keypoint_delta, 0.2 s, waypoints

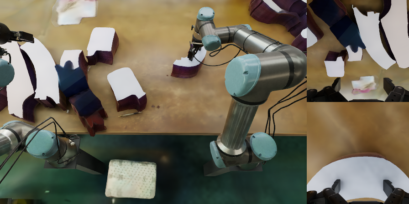R 234 995 756, 0 100 1, -59 1 -81, 88. L -539 647 572, 1 86 51, -100 0 4, 88. Camera 1095, -1 91 41, 100 1 0

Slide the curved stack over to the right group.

R526502497498501493502499501
